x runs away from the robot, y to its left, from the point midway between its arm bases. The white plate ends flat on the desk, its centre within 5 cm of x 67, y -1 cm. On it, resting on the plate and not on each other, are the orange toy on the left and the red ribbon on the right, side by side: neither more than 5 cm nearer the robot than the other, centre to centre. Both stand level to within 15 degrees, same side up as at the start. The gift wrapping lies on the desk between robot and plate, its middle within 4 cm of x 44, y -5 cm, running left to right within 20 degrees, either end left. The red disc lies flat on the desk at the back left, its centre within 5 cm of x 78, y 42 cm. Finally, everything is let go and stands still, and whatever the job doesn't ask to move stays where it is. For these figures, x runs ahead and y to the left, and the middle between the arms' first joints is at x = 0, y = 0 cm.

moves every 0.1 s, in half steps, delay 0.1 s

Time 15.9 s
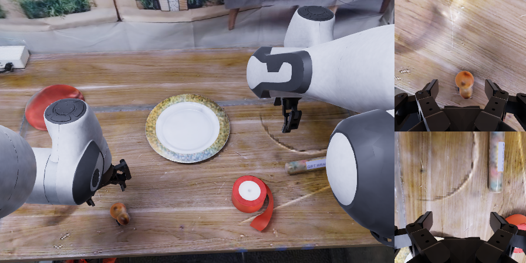C555 R554691393500600499511499401085e555570290 L443703341500600500586500551070e436559260

L525500475502492500500
L510500493
hold
hold
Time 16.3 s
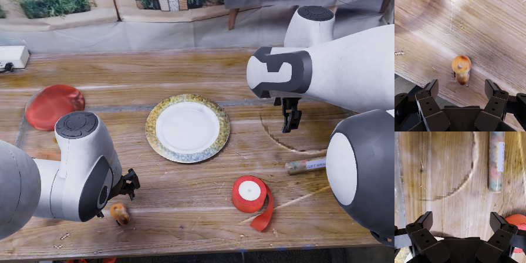C555 R554691393500600499511499401085e555570290 L448703336500600500583500555070e437558256

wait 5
L496512506500498500500
L493526510500494500500
L491548514500490500500
L493560514500490500500
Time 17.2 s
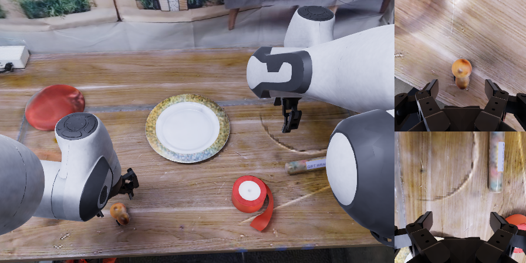C555 R554691393500600499511499401085e555570290 L447706338500600500582500558070e438560260

L497558510
L500548506
L502530502
L502522500
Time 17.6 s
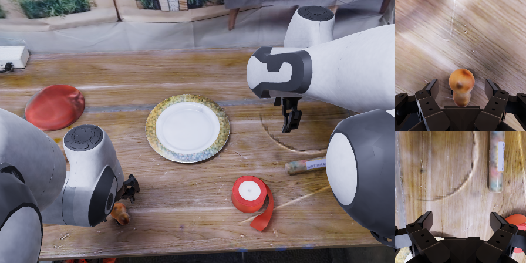C555 R554691393500600499511499401085e555570290 L446717339499600500580500561070e440564271

L500510500500500500460
L500502502500500500460
L500496502500500500460
L500498500500500500460
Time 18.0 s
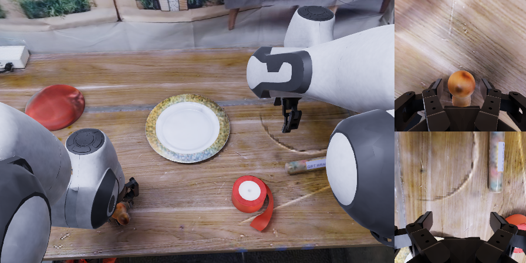C555 R554691393500600499511499401085e555570290 L446720339499600500580500561052e440565274

L500498498498500500460
L500498498498500500461
L500498498500500500462
L500498498500500500462
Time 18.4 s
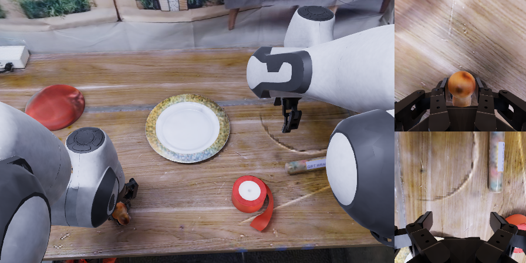C555 R554691393500600499511499401085e555570290 L446719339499600500580501561038e440565274

hold
hold
hold
L500478500
L502458502
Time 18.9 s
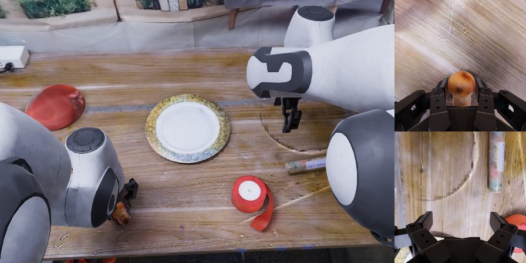C555 R554691393500600499511499401085e555570290 L446719339499600500580501561038e440565273

L511442523500504500490
L520444541500508500490
L538470582500518500490
L551492607498526500490
